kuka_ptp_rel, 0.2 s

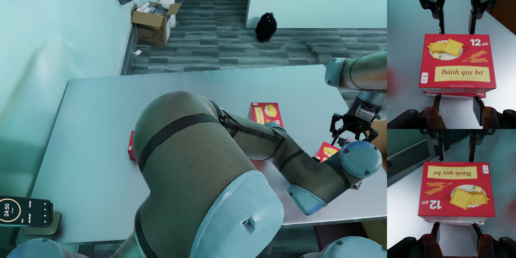R joints -102 -114 -110 -70 98 21, 410 -486 109, -35 24 -90, 56 83 0, 48. L joints -151 -133 -91 -24 101 -204, 299 -407 111, 35 -24 -90, -56 -83 0, 48. Camera -111 8 884, 61 -1 -79, 0 -100 0

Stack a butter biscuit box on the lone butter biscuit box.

R: PTP_REL {A1 -0.02, A2 -0.46, A3 -0.27, A4 0.72, A5 -0.01, A6 -0.02}
R: GRIP(48.6)
L: PTP_REL {A1 0.06, A2 -0.49, A3 -0.06, A4 0.58, A5 -0.02, A6 0.05}
